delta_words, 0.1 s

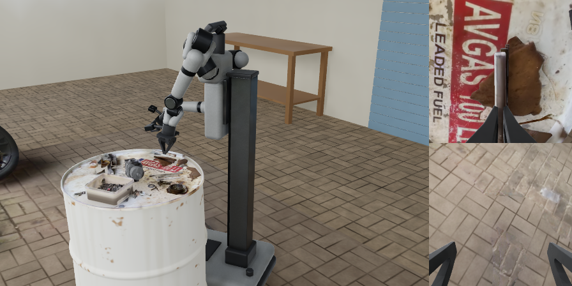R -363 881 2705, -59 68 45, 40 -24 89, 89. L -219 737 1907, -19 98 7, 36 1 93, 4. Base. Camera 794, 0 34 94, 100 0 0

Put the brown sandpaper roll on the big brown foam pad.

R close 1 L down 8 away 12 tipaway 0 open 1 B500500500
